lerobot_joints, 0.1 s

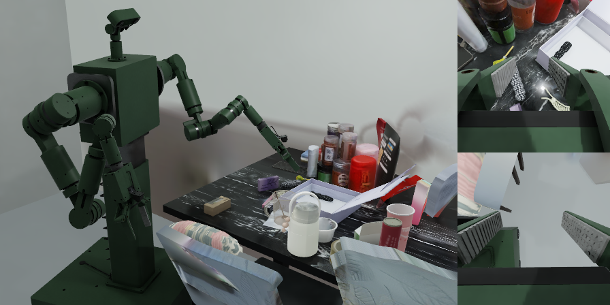R joints 123 -85 73 134 15 -147 -150, 320 -441 101, 31 -1 -95, -2 -100 0, 85. L joints -120 -108 131 -86 27 98 -61, 637 253 108, 61 19 -77, 40 -91 9, 52. Camera 1033 -1614 854, -32 88 -34, 94 34 0
{"right_j1.pos": 123.3, "right_j2.pos": -85.0, "right_j3.pos": 72.6, "right_j4.pos": 133.9, "right_j5.pos": 15.5, "right_j6.pos": -146.5, "right_j7.pos": -150.3, "right_grip.pos": 100, "left_j1.pos": -119.8, "left_j2.pos": -107.6, "left_j3.pos": 131.0, "left_j4.pos": -86.3, "left_j5.pos": 27.3, "left_j6.pos": 98.3, "left_j7.pos": -61.1, "left_grip.pos": 61}

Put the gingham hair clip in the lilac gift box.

{"right_j1.pos": 123.3, "right_j2.pos": -85.0, "right_j3.pos": 72.6, "right_j4.pos": 133.9, "right_j5.pos": 15.5, "right_j6.pos": -146.5, "right_j7.pos": -150.3, "right_grip.pos": 100, "left_j1.pos": -113.7, "left_j2.pos": -112.5, "left_j3.pos": 130.5, "left_j4.pos": -83.6, "left_j5.pos": 38.4, "left_j6.pos": 98.3, "left_j7.pos": -72.1, "left_grip.pos": 62}
